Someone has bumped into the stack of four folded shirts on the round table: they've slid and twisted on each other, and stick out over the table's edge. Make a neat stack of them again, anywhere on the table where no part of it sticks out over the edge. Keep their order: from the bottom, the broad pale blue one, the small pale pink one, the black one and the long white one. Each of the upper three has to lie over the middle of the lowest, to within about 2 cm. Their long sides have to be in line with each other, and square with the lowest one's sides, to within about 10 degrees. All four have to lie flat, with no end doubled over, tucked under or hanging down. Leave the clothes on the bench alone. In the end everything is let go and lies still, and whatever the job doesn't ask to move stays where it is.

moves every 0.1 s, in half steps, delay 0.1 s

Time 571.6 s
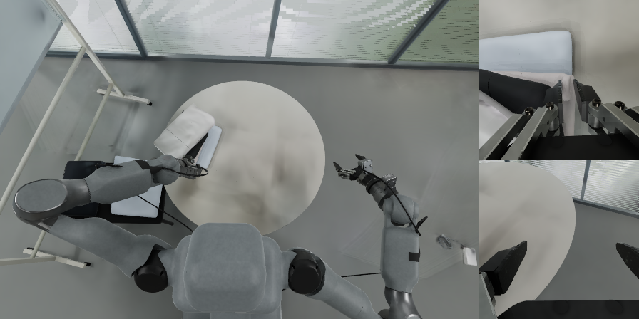C572 R610753336472558577594500535101e619719188 L449782338512592538471539413014e372662274

L508494504
L505494504
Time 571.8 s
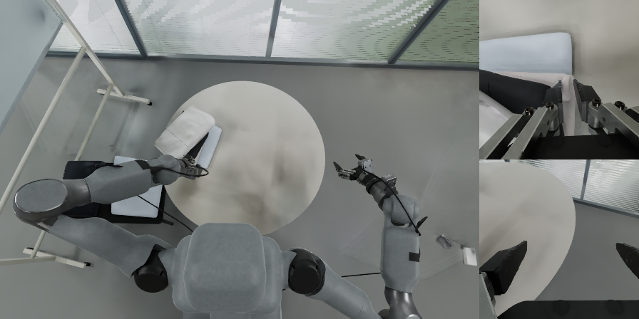C572 R610753336472558577594500535101e619719188 L450782338512592537471539413014e372662274

L503496505
L502496506
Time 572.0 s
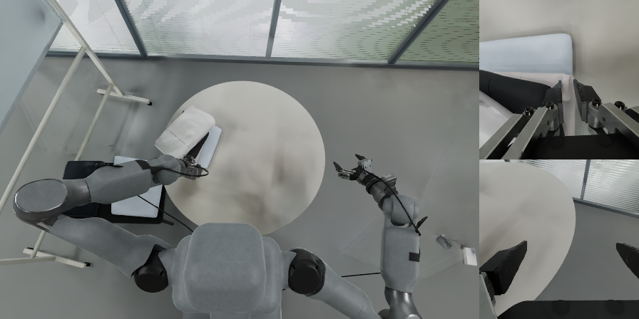C572 R610753336472558577594500535101e619719188 L450782338513592538471540413014e373662274

L501498504
hold
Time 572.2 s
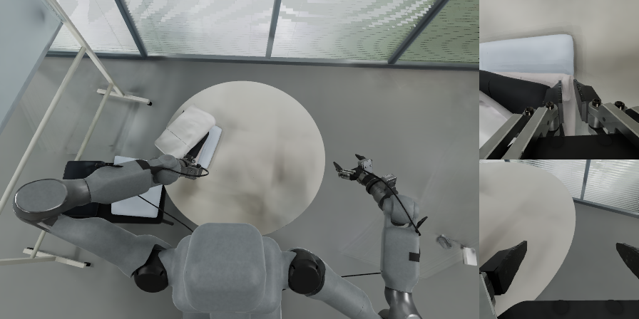C572 R610753336472558577594500535101e619719188 L450782338513592538471540413014e373662274

hold
hold
L498500501502500499514
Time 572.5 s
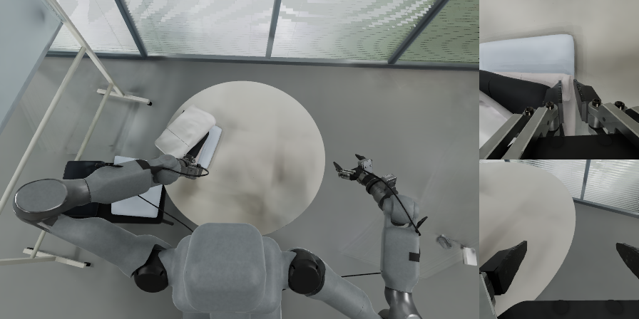C572 R610753336472558577594500535101e619719188 L450781338513592538471540413014e373662274

L500498500502500499511
L495502496494498502508e519474507
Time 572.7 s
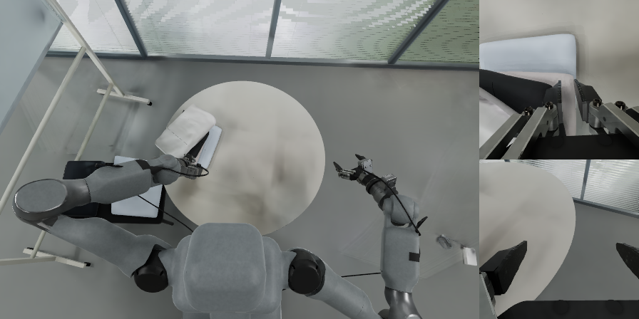C572 R610753336472558577594500535101e619719188 L450781339513591540471542414022e373661274

L490506492486498505500e533462516
L489502502492500506500
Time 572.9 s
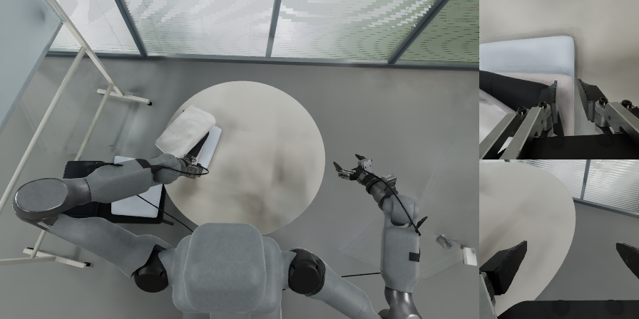C572 R610753336472558577594500535101e619719188 L450781338512593535471537412024e375659275

L491502501
L497504495
